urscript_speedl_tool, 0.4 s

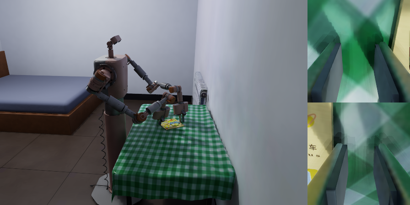R 42 844 1781, -16 96 22, -85 -3 -52, 17. L 247 848 1854, 11 99 -13, -85 2 -52, 21. Camera 863, 0 34 94, 100 0 0

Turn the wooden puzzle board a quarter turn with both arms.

speedl(in_tool([-0.001, 0.027, 0.004, 0.00, 0.00, 0.03]), a=5) # right
rq_move(198) # right
speedl(in_tool([0.011, -0.023, -0.013, -0.04, 0.00, 0.02]), a=5) # left
rq_move(187) # left
